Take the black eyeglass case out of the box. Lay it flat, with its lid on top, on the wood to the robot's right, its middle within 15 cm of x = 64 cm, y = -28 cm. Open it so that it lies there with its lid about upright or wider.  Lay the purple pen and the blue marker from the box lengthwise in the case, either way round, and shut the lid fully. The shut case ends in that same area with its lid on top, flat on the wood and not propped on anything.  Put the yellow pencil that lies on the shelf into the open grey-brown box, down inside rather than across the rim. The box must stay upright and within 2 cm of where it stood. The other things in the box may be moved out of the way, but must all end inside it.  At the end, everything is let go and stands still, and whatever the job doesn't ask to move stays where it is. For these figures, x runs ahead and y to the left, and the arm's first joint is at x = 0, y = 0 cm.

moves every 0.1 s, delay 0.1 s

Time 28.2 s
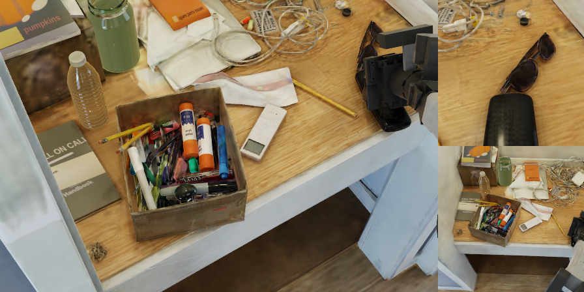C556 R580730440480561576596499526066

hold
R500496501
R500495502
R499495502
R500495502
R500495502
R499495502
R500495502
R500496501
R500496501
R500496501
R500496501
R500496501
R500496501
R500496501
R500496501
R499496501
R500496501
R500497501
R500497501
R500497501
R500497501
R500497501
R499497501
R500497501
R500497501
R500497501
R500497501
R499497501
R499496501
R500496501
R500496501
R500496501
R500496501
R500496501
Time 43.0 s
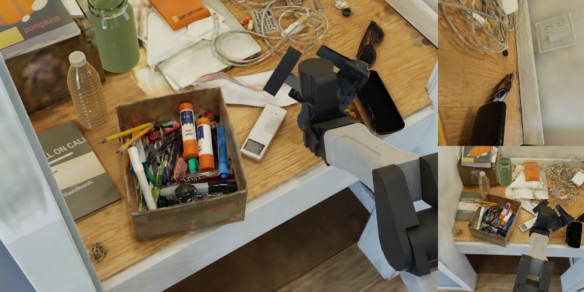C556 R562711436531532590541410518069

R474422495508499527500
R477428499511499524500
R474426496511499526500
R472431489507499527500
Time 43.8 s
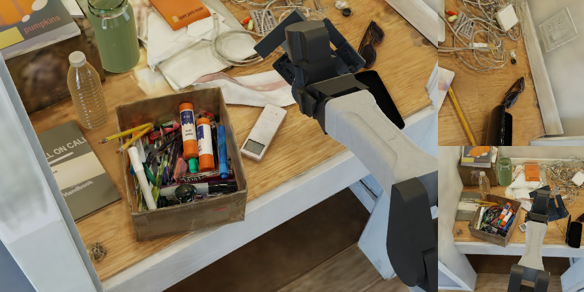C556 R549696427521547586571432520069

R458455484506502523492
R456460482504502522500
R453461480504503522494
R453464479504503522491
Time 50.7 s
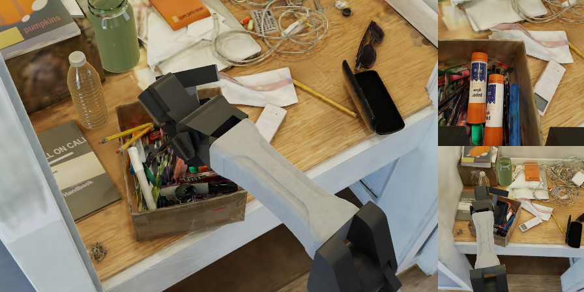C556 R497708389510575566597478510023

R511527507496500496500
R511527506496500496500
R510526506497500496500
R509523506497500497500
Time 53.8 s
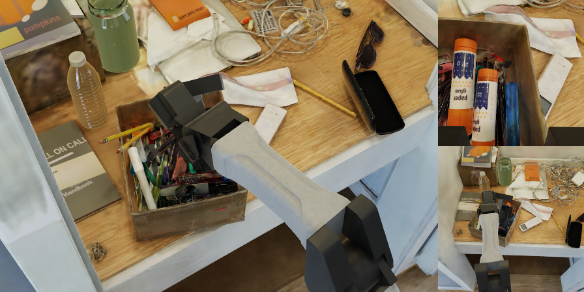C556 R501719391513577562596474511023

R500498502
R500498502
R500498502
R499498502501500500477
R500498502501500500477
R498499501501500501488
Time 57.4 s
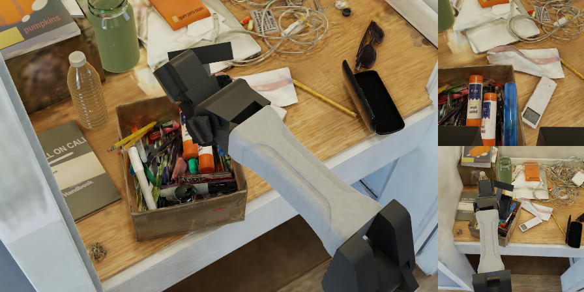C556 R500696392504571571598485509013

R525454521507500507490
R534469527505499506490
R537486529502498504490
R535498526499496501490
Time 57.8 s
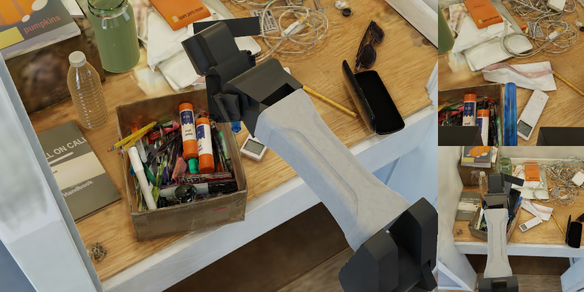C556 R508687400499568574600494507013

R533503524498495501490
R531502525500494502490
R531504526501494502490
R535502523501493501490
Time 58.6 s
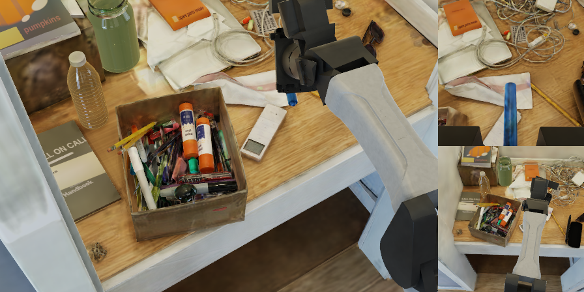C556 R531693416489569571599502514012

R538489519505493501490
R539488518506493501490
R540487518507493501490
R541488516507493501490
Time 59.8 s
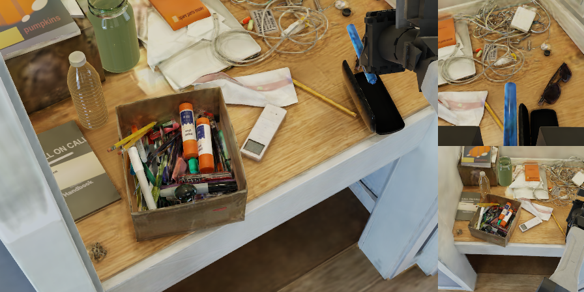C556 R564694429475560576596508526012

R533500506505496498490
R529513506503497498490
R523520506501498498490
R516532505498498498490
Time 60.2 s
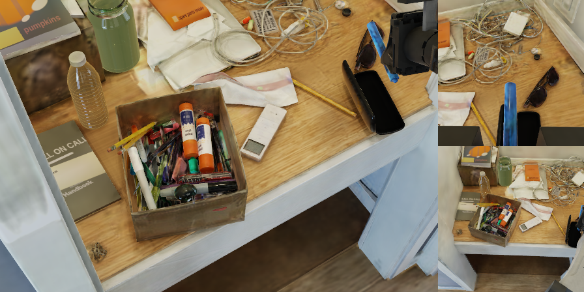C556 R574696431472557577595508529012

R512544505495499498490
R510550504494500498490
R511558503492501498490
R512555502492502498490
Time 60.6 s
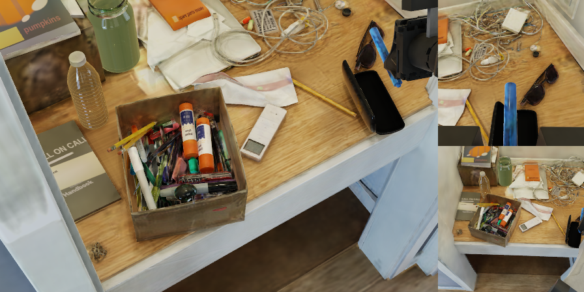C556 R575703432470558576595509530012

R513548502494502498490
R512536502496502498490
R512533502496501498490
R511532502496501498490
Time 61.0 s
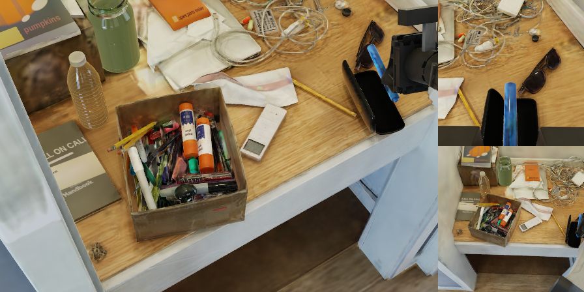C556 R577710431471561574595511529012

R510533502496501498490
R510532502496501497490
R510531502496501497490
R510532502496502497490
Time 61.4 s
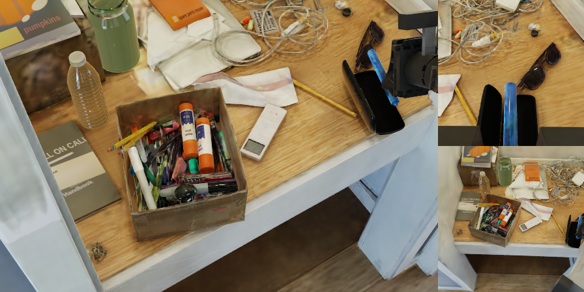C556 R577713431470562573595511529012

R510532502496502497490
R511530502497502497490
R511527502497502497490
R510525501497502497490
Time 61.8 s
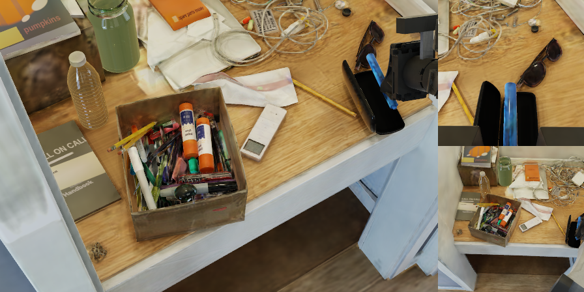C556 R578716432470562572595512529012

R510524501497502497490
R510524501497502497490
R510523501497502497490
R509520501497502498490
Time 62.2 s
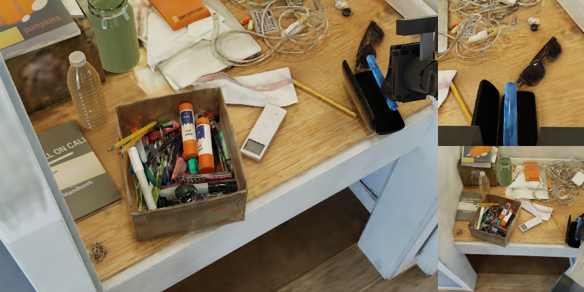C556 R578718432471563572595512529012

R507512501498501498490
R505501502
R502493503
R500491503
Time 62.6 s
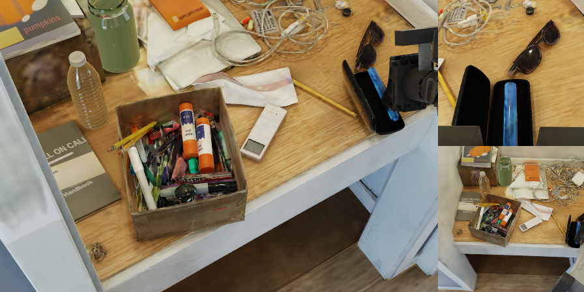C556 R580724431473566570596511527012

R500491503
R499491503
R499493503
R499496501
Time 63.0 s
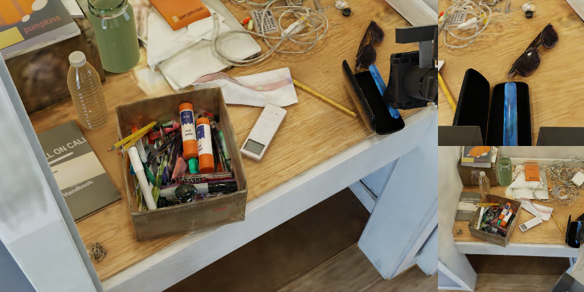C556 R580723432473565571596510527012

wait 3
R499503499
R500507499500501500490
R501515499
R501521499500502500490
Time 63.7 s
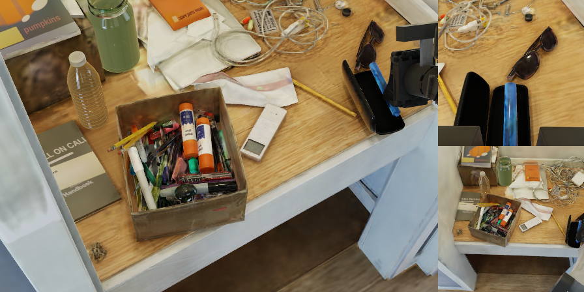C556 R580722433473564572596510527012

R501525495498502501490
R499527493496502501490
R498526494497502501490
R498526495497502501490
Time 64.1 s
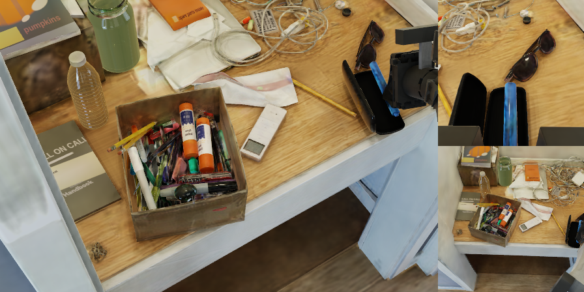C556 R581723434474562574596508527012

R497527493496501501490
R496527494495501501490
R496528494496501501490
R496529495496501501490
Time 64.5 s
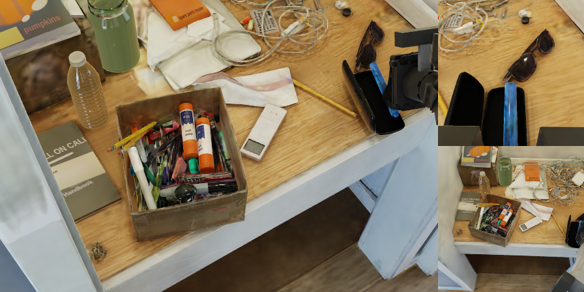C556 R581726434474562574596508527012

R496527495496501502490
R497525493496501502490
R497522494496501502490
R497520493496501502490
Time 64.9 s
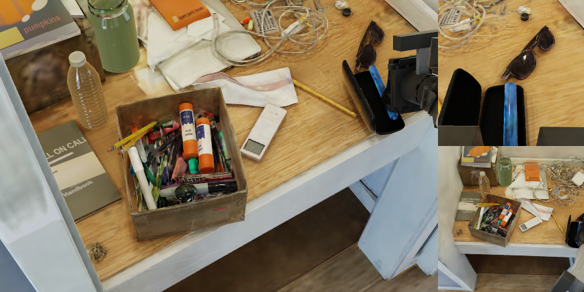C556 R581728434475562575596507527012

R496519493496501502490
R496519493496501502490
R497518494496501501490
R498513495497501501490
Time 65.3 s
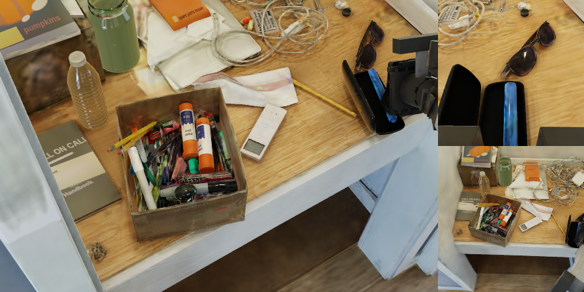C556 R581731433474563573596509526012

R498506498
R498504497
R498504497
R498504497
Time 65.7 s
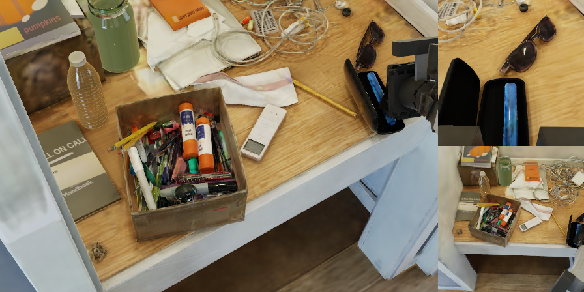C556 R581731433475563574596510525012

R498504497
R499503498
R499503498
R498503498
R499503498
R499503498
R499503498
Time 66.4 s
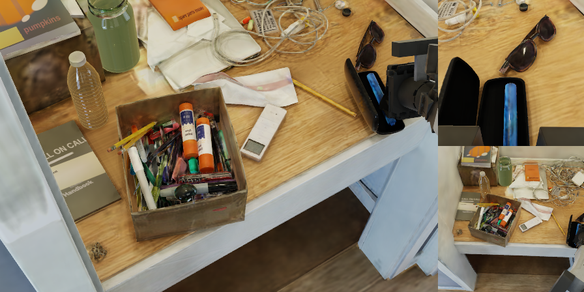C556 R581731433475563574596509525012

R499502498
R499502498
R499502499
hold
hold
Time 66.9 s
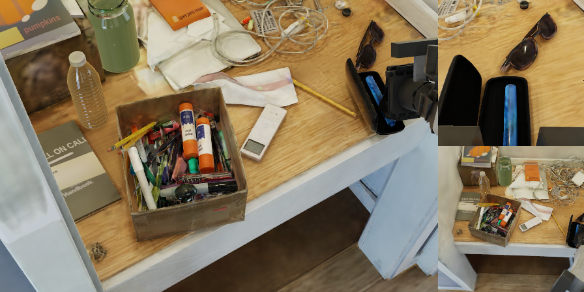C556 R581732433475563573596510525012

R500500500500499500514
R500500500500499500509
R500499500500499500508
R502497502501500499495
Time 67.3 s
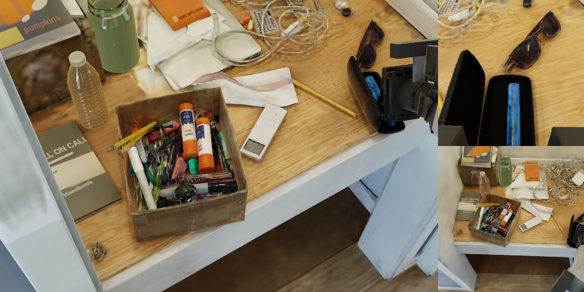C556 R580732432474564572596510525021

R500472505505500500500
R501447509509500499500
R500423511512500499500
R501424513513500499500
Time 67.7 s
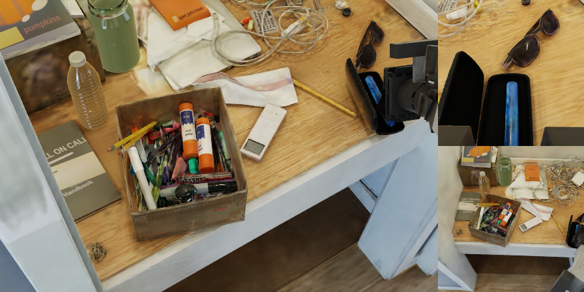C556 R580732430474567570596511525019

R502425518516500499500
R503429520517500498500
R502408521519500498500
R502411520519500498500
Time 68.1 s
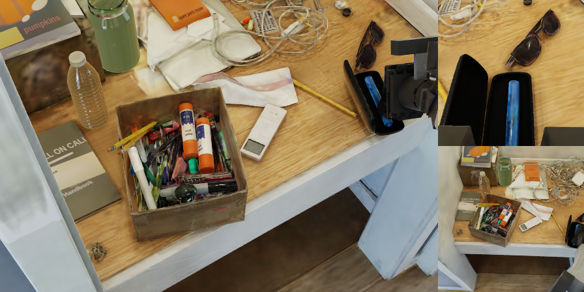C556 R580729430474567570596511525019

R502413521519500498500
R502419522519500498500
R503427521517500499500
R499407518519499498500
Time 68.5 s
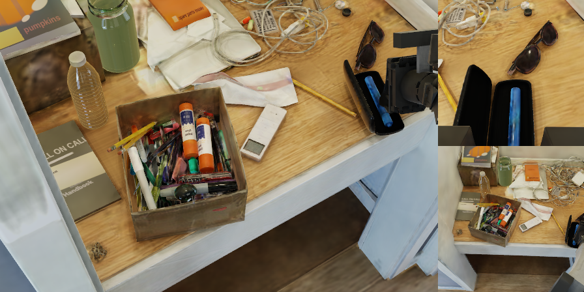C556 R580724430474565572596510525019

R499408518519499498500
R499417515517499498500
R495410510517498498500
R497429507513498498500
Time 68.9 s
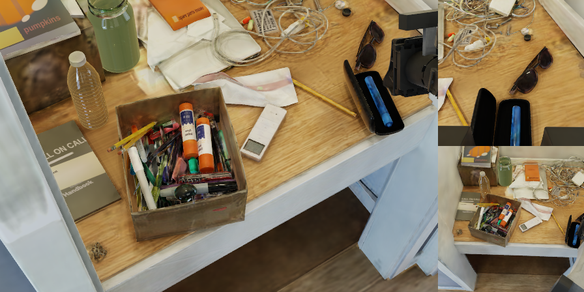C556 R579710433474559576596507527019

R484432504513495496500
R472431503513492493500
R461437500512489491500
R455440501513486490500
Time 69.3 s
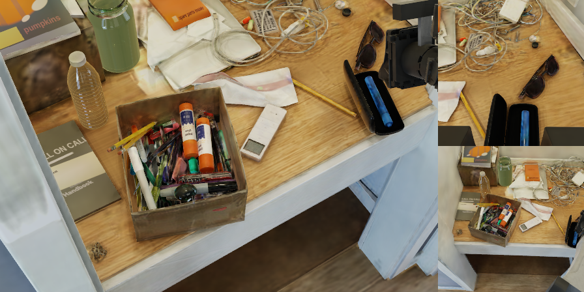C556 R571704431472560575594504533019

R459444501512487490500
R464449500512487490500
R466451500512488490500
R467456499511488490500
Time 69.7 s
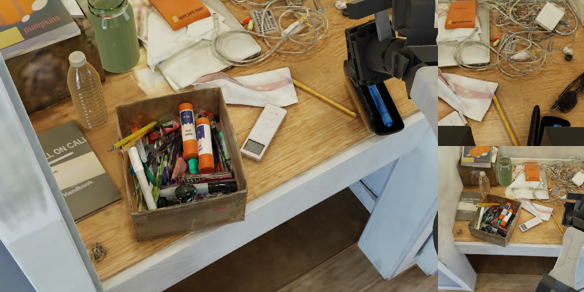C556 R557701428466562571589498545019

R465456498512487490500
R463457497512487490500
R465462495511487491500
R465461494511487491500
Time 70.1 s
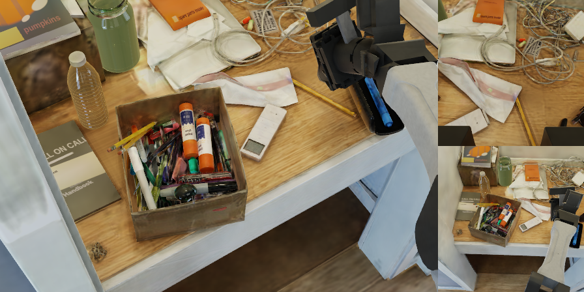C556 R542699424461566565580488559019

R465461494511486491500
R466461494511487492500
R465462494512486492500
R465468491511486492500
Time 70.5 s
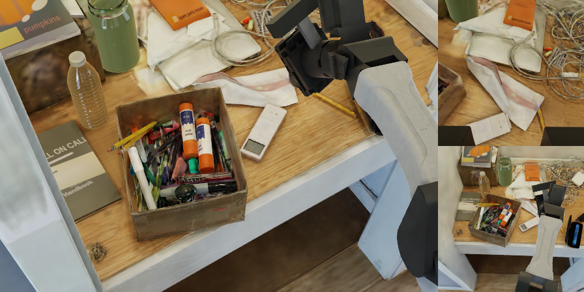C556 R530696419458568561570482569019

R467471490510486492500
R467470488510486492500
R466468489511486492500
R468469489511486493500
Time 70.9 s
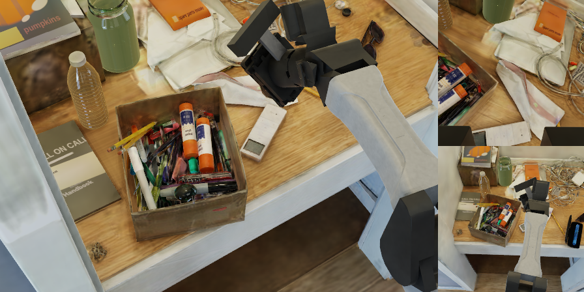C556 R517695411455571554555475580019

R467470488511485493500
R468472485510485493500
R469473487510486493500
R469474485510485494500
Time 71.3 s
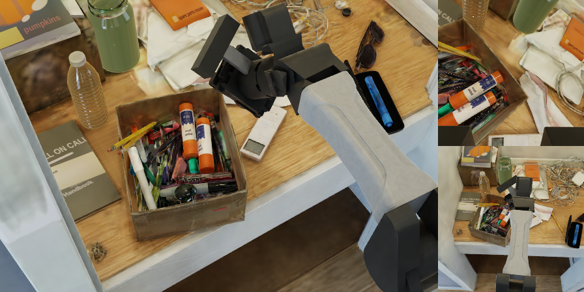C556 R507693404453574549541469586019

R468476485510485494500
R471481484508486493500
R470484484509485494500
R468492485508485494500
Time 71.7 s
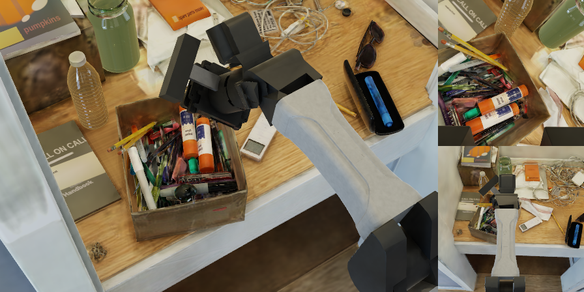C556 R496690395452576544524464590019

R477498488506488494500
R481508490503490494500
R484513495502492495500
R488513498502494496500
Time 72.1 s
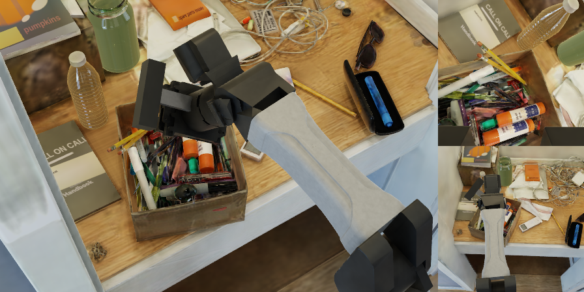C556 R488692387452579538510461592019

R490513500501496497500
R493510501501497498500
R495511502501498498500
R496510502501498499500
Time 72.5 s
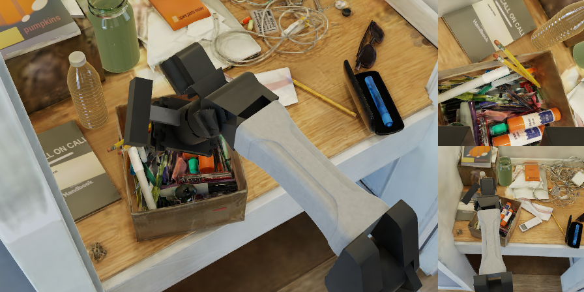C556 R486698385454582535505463593019

R496510502501498499500
R496510501500498499500
R495508502
R495509502501498499500
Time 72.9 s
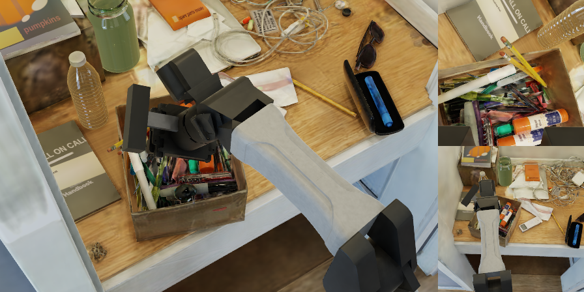C556 R485700384455583533504465593019

R495511502
R496509503501498499500
R497507504
R498505505
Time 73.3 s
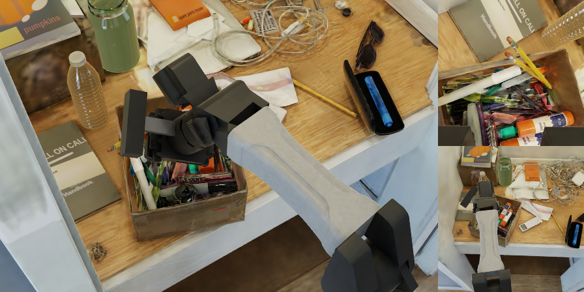C556 R485702383456584532503465594019

R498503505
R498502505
R498502505
R498502505
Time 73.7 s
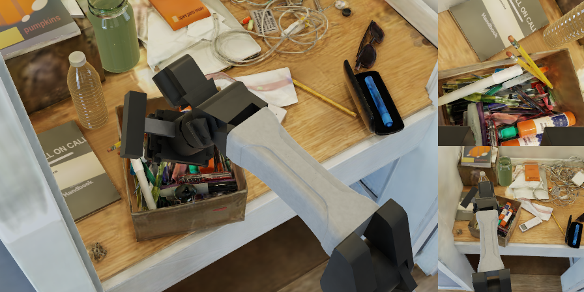C556 R484703383456584532502465594019

R499502503
R499500503
hold
hold
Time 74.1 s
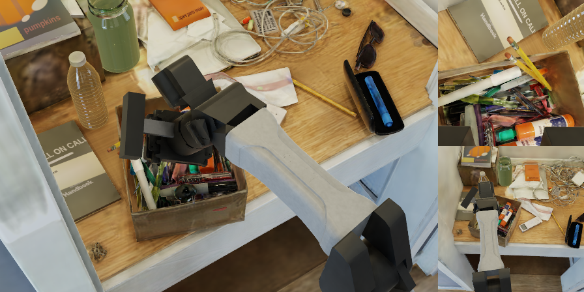C556 R484704384455584532501464593019

R500498501
R500497501
R500497501
R500497501
R500497501
R500497501
R500497501
R500497501
R500497501
R500497501
R500497500
R500498500
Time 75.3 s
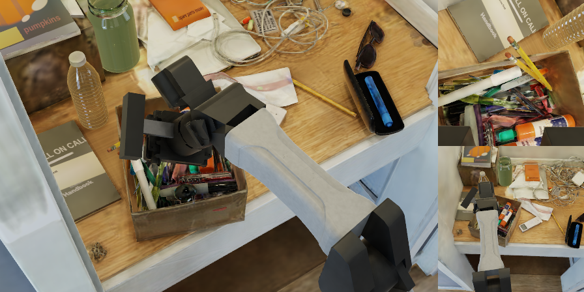C556 R484704384455583532501464593019

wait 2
R497500498
R494501495500499500500
R487504490500497499500
R480507485500496499500
R475510481500495498500
R474513480499494498500
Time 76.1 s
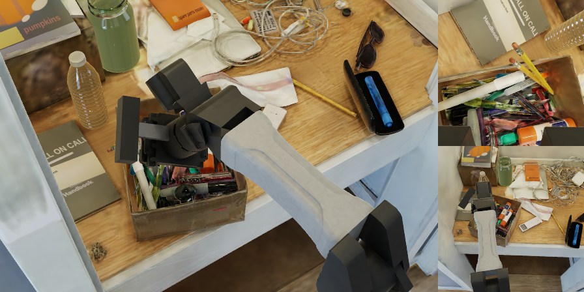C556 R481704382455583532499464593019

R478516483499495498500
R484517486498497497500
R490518490498498497500
R493520493498499497500
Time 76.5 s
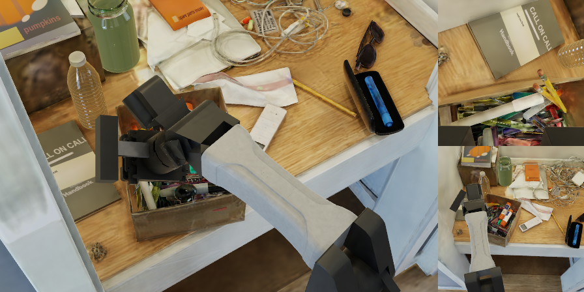C556 R474707377455584530493464593019

R496522493497499497500
R497523494497499496500
R498526494496499496500
R498527493496499496500
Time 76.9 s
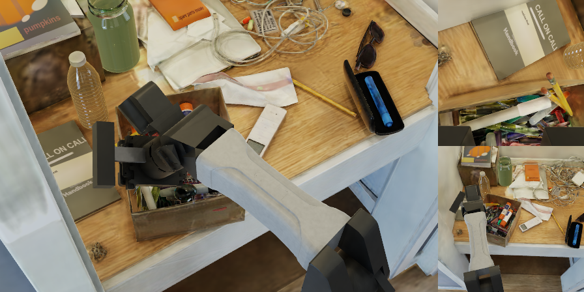C556 R474710377456585529493465593019

R497520493497499497500
R498516493497499497500
R498517492497499497500
R499519492497499497500
